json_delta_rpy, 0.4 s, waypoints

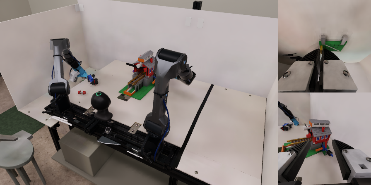R 402 -127 314, 56 79 -24, 82 -51 25, 70. L 423 503 26, 42 -11 -90, 25 97 0, 5. Camera -543 -509 840, 71 40 -57, 49 -87 0

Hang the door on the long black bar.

{"right": {"position": {"x": -0.2, "y": 0.0, "z": -0.2}}, "left": {"position": {"x": -0.7, "y": 1.6, "z": 30.6}, "grip": 0.00}}
